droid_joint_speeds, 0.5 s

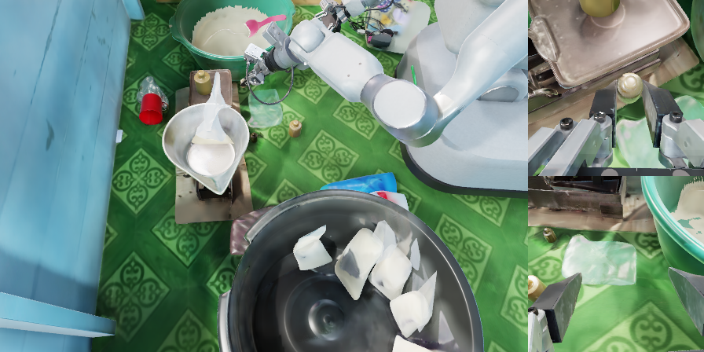R joints -41 25 -52 119 61 2 42, 381 -164 227, 73 24 -64, 31 -95 0, 72. L joints 18 -62 47 -85 -82 25 -43, 578 3 204, 61 -22 -77, -33 -94 1, 19. Camera 483 774 1015, 2 -47 -88, -100 -5 1

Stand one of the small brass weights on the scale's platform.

[0.00, 0.00, 0.00, 0.00, 0.00, 0.00, 0.00, 0.29, -0.21, -0.29, 0.08, 0.50, 0.00, 0.03, 0.27, 0.92]
